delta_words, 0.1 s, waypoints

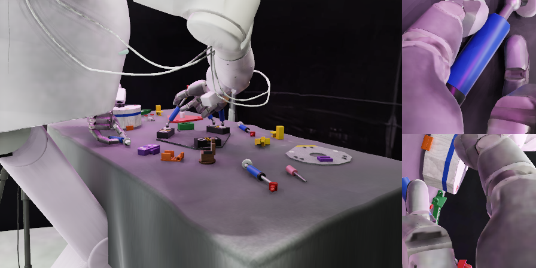R -63 153 1065, -87 47 12, -39 -53 -75, 35, tips -52 -75 197, -49 -117 196, -27 -78 95, -8 -80 90, 11 -87 79. L -246 254 1058, 79 47 -40, -43 -4 -90, 22, tips -49 80 192, -48 112 193, -30 81 94, -8 84 90, 10 90 79. Camera 267, 0 22 98, 100 0 0

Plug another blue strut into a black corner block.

R away 1 tipaway 0 open 3t500500500i501501500 L right 1 down 2 tipaway 0 close 22t502504498i501496499
